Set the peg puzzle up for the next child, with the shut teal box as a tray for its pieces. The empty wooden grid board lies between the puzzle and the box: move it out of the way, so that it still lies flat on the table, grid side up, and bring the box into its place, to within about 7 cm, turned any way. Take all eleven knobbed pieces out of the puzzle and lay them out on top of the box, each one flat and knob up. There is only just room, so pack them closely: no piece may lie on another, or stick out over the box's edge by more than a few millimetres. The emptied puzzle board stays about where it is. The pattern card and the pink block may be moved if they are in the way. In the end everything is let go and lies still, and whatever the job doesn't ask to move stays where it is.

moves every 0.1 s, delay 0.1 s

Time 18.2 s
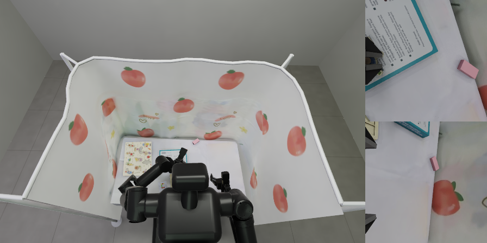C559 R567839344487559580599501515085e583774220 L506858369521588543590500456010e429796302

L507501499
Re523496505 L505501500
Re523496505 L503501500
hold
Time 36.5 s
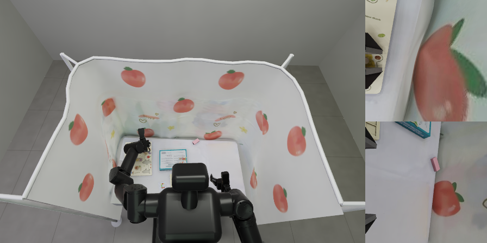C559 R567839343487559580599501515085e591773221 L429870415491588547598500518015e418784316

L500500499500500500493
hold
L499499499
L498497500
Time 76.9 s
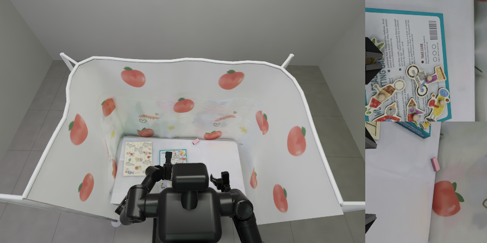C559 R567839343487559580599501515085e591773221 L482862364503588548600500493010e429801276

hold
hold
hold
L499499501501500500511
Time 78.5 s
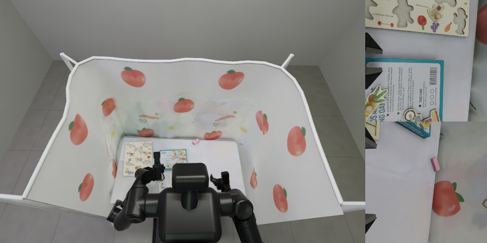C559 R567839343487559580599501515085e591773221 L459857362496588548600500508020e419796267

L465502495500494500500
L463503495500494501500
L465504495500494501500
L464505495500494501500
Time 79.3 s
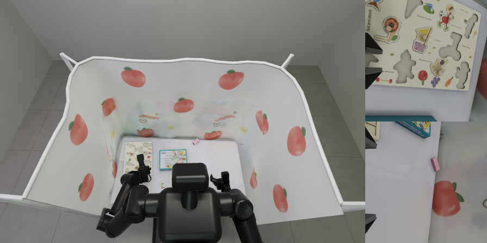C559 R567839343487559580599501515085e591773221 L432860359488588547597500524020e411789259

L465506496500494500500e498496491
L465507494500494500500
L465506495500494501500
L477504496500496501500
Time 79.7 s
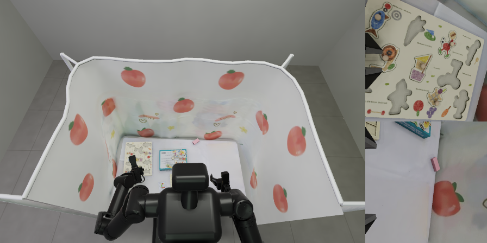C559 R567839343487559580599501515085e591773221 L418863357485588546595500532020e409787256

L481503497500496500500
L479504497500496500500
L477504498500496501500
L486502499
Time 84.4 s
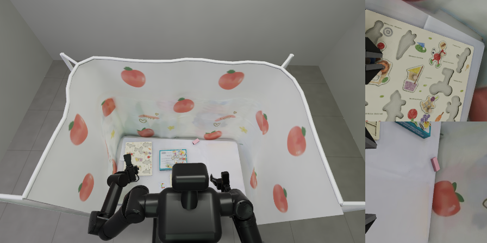C559 R567839343487559580599501515085e591773221 L417856359488588547597500524010e404783258

L536498510500508500500
L535498510500508500500
L536498511501508500500
L535498511501508500500
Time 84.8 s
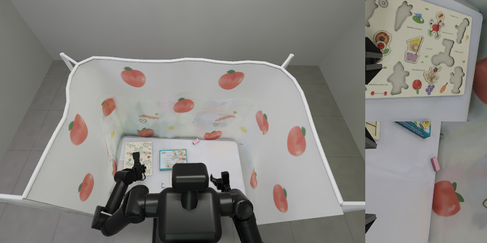C559 R567839343487559580599501515085e591773221 L431856363493588548599501513010e406787264

L536499510500508499500
L535498511500508500500
L534499511500508500500
L535499511501508500500
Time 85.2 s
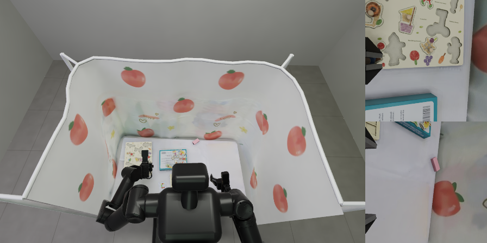C559 R567839343487559580599501515085e591773221 L445856366499588547600500501010e410791270

L534499511501508500500e516512517
L535499510500508499500
L535498511500507499500
L535499511500507500500
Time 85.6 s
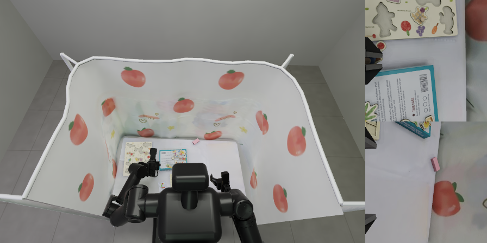C559 R567839343487559580599501515085e591773221 L459856370505588547600500491010e416795277

L535500510500507500500
L521499507501504500500
L518499506501504500500
L520501506500505500500
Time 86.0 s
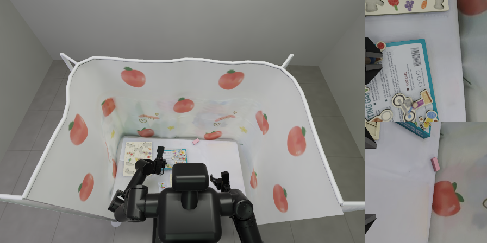C559 R567839343487559580599501515085e591773221 L469856372508588547599500483010e420797283

L522501506500505500500
L512500504
L510501503500502500500
L510502503500503500500
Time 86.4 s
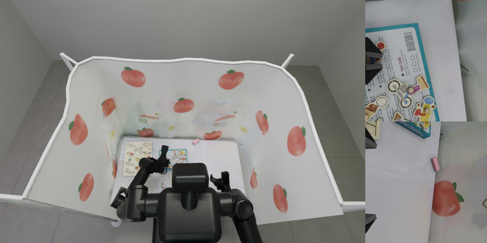C559 R567839343487559580599501515085e591773221 L475857374510588547598500479010e423798286

L511502503500503500500
L508501502500503500500
L508501502
L506501502500502501500
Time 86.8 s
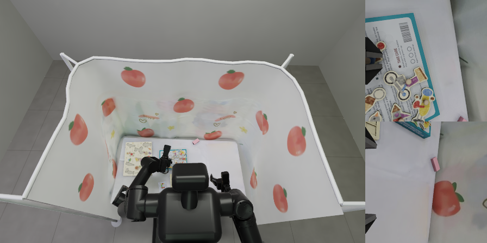C559 R567839343487559580599501515085e591773221 L479857375512588547597500475010e424798288

L507501502
L507501502500502500500
L505501501
hold
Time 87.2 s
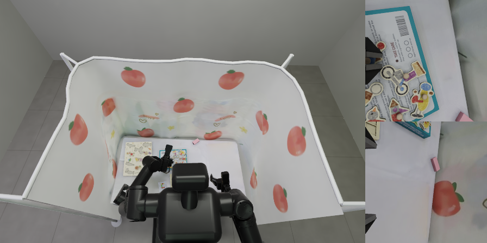C559 R567839343487559580599501515085e591773221 L481858376513588546596500473010e425798290

hold
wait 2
L500503500
L500506500
L500507500
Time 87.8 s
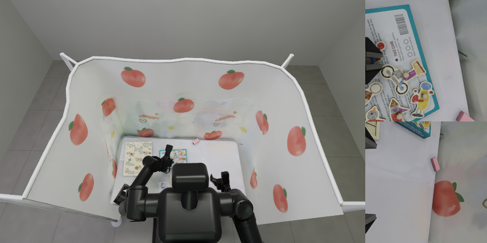C559 R567839343487559580599501515085e591773221 L482859376513588546596500473010e425798290

L499507500
L499507500
L499506500
L500504500
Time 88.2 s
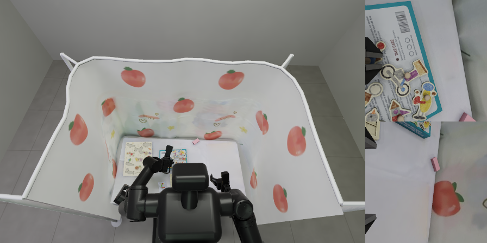C559 R567839343487559580599501515085e591773221 L482862376513588546596500473010e425798290

L499501500
hold
hold
L499500500500499500511
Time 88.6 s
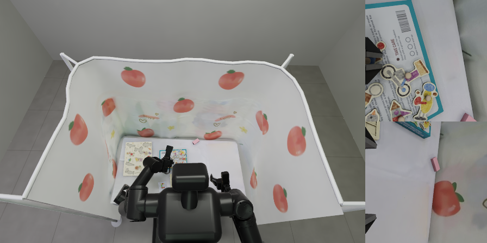C559 R567839343487559580599501515085e591773221 L482862376513588546596500473010e425798290

L499499500500499500511
L499494499500498500508
L499489499500497500500
L493489499500496500500
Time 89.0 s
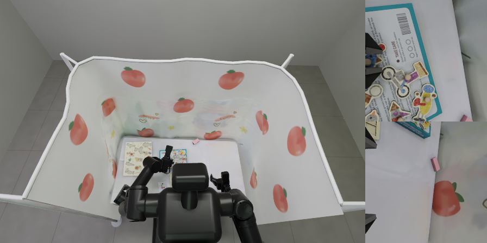C559 R567839343487559580599501515085e591773221 L481860375512588547597500475020e425799289

L487490498500495500500
L476494495499493500500
L469498493499491500500
L465501493500492500500
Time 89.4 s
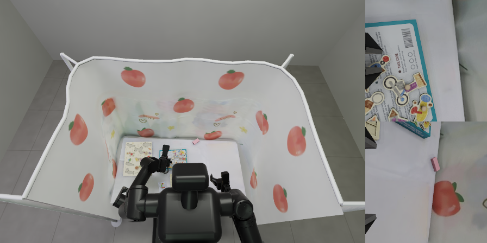C559 R567839343487559580599501515085e591773221 L473857374507588547599500485020e424798285

L466501492500493500500
L464501492500492501500
L465501493500492501500
L466503492499492500500
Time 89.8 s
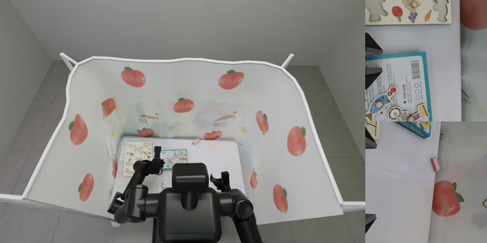C559 R567839343487559580599501515085e591773221 L459857372502588548600500495020e419796278

L466504493499491500500e495497482
L466505492500491501500e496497482
L467506492500492500500
L467507492500492500500
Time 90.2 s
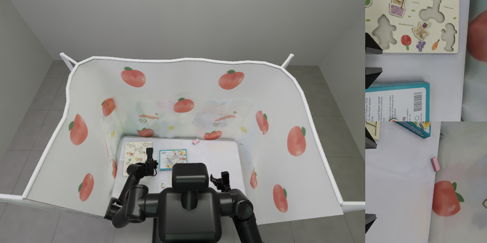C559 R567839343487559580599501515085e591773221 L446858370497588548600499507020e416795272

L465508492499492501500
L466510491499492501500
L466510492500492500500
L479507494499495500500
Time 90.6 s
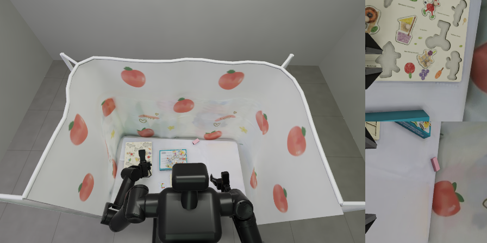C559 R567839343487559580599501515085e591773221 L433861367492587548598499518020e413793267

L481506494499495501500
L480506496500495500500
L479507495499495500500
L486504496499497501500
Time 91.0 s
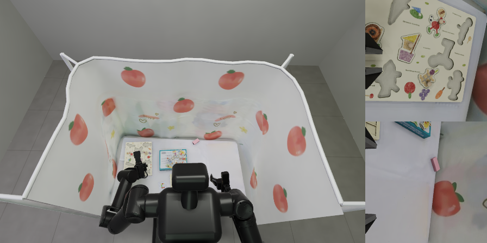C559 R567839343487559580599501515085e591773221 L426863366489588547597499524020e412792265

L490503497500497501500
L489504497500497500500e503501496
L489504497500497500500
L491503497
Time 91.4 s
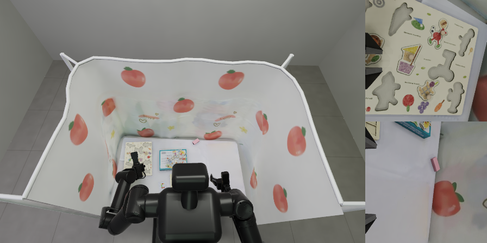C559 R567839343487559580599501515085e591773221 L422864365487588547596500527020e412791263

L493503497500498500500
L492503498
L491503498499498500500
L491502498499497500500
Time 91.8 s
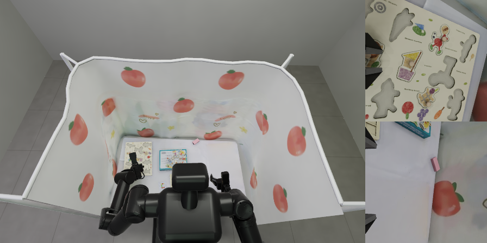C559 R567839343487559580599501515085e591773221 L420865365487588546596499529020e413791263

L494501499
L498501499
hold
hold
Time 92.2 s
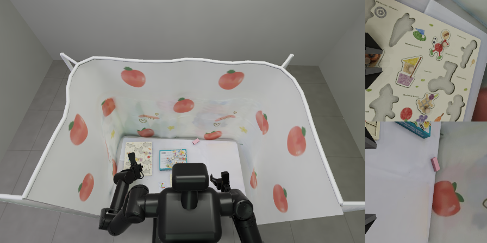C559 R567839343487559580599501515085e591773221 L418866364486588546595500530020e413791263

hold
L499504499
L499506499
L501507499
L501507499
L501507499
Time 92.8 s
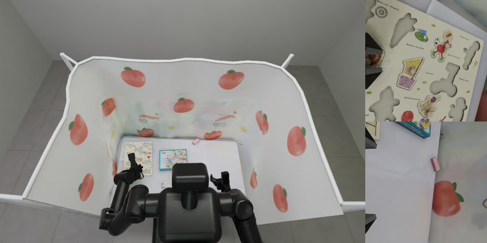C559 R567839343487559580599501515085e591773221 L418868364485588546595500531020e413791263

L501507500
L502504500
hold
hold
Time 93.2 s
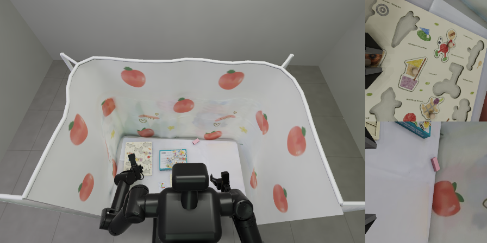C559 R567839343487559580599501515085e591773221 L418870364485588545595500531020e413792263

hold
L501500501500500501488
L501500502500500501488
L502500501501500500492
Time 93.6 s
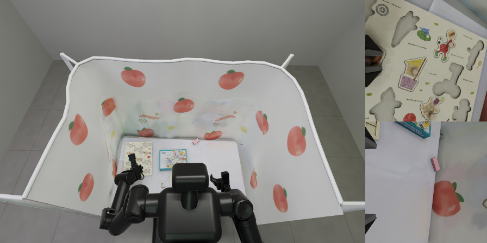C559 R567839343487559580599501515085e591773221 L418870364485588545595500531010e413792263

hold
L500499499
L500497501
L500490501500502500500
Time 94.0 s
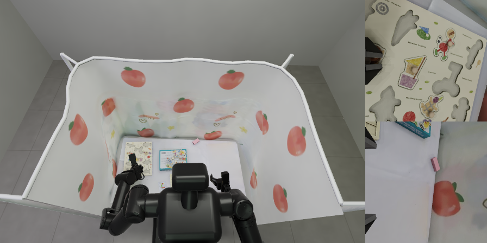C559 R567839343487559580599501515085e591773221 L419869364485588546595500531010e413792263

L500483502500504500500
L504477505500505501500
L510474506500506501500
L518476512501507500500
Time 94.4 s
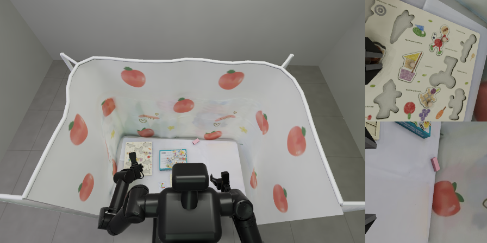C559 R567839343487559580599501515085e591773221 L422862365489588546597500524010e411791264

L522480515501508500500
L528487516501508500500
L529492517501507501500
L532497517501507500500
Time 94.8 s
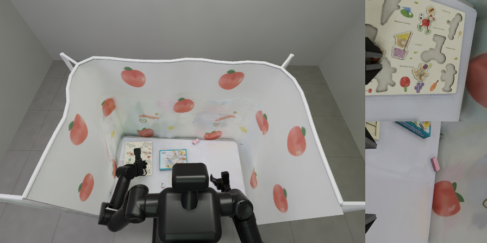C559 R567839343487559580599501515085e591773221 L432856370493588547599500514010e412792270

L532498517501507500500
L531499517500507500500
L531499517500507500500
L531498518501507500500
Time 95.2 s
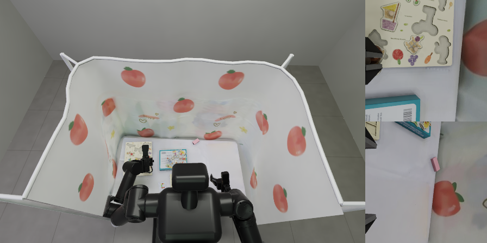C559 R567839343487559580599501515085e591773221 L445856376498588547600500503010e416795278

L532498517501507500500
L532499516500507500500
L532499517500506500500
L532499517501506500500
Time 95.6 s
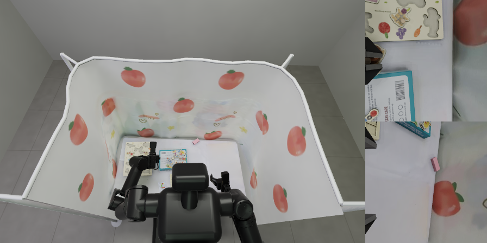C559 R567839343487559580599501515085e591773221 L457856382502588547600500494010e420796287

L532499517501506499500
L529500515500506499500
L524500513500505500500
L520500511501504500500
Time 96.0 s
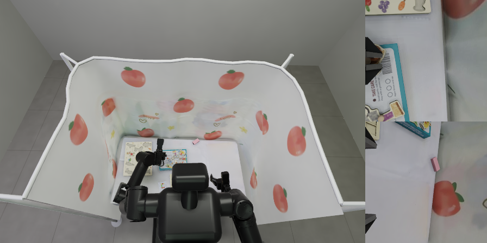C559 R567839343487559580599501515085e591773221 L469857388507588547599500486010e425797295

L512500506
L509501505500502500500
L509502506500503501500
L510501506500503501500
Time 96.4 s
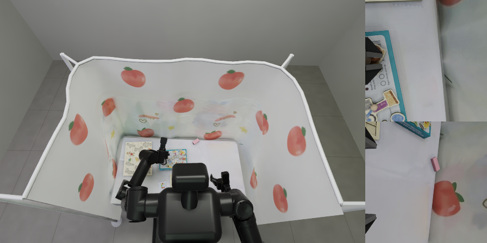C559 R567839343487559580599501515085e591773221 L473857390509588547598500482010e427797298

L508500504500502500500
L507501504500502500500
L506501504
L506501504500502500500
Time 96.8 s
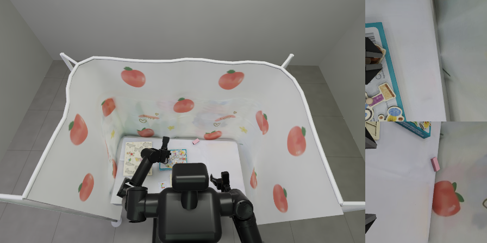C559 R567839343487559580599501515085e591773221 L476858391510588546598500479010e429797301

L506501503
L503501502
L502500501
hold
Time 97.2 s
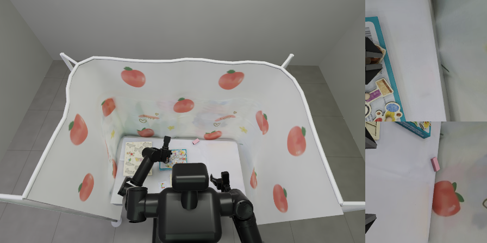C559 R567839343487559580599501515085e591773221 L478858392511588546598500478010e430797302

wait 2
L500503501
L500506501
L501507500
L500507499
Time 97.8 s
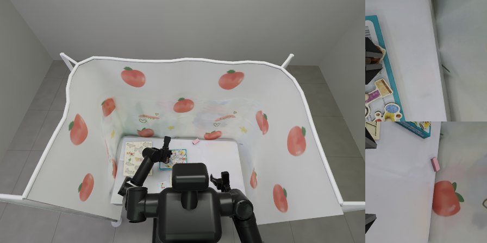C559 R567839343487559580599501515085e591773221 L478860392510588546598500478010e430797302

L500507499501501500500
L500507499
L499505498
L499502499
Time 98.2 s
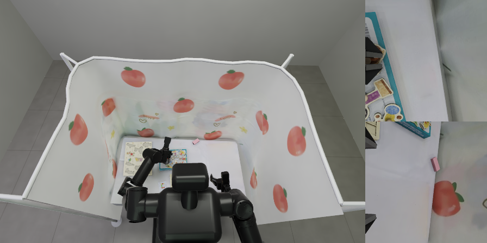C559 R567839343487559580599501515085e591773221 L478862392511588547597500477010e429797302

hold
hold
hold
L499501498500500500511
L499501498500500500511
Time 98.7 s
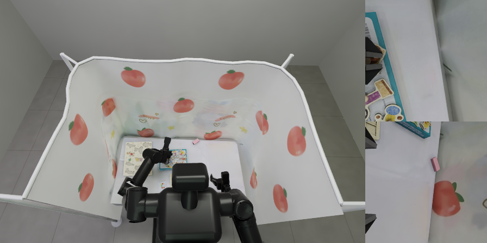C559 R567839343487559580599501515085e591773221 L478862392511588547597500477012e429797302

L499495499500499500508
L500489500500497500500
L493487502500495500500
L486489502500494499500
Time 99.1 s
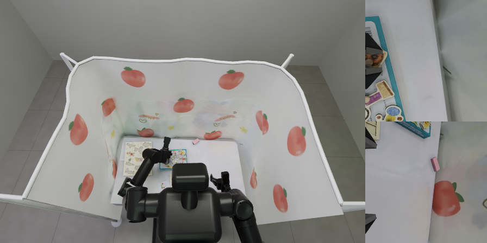C559 R567839343487559580599501515085e591773221 L477859392509588547598501481020e429797301

L475493503500493499500
L468497503500492500500
L463499504500492501500
L465499504500493500500
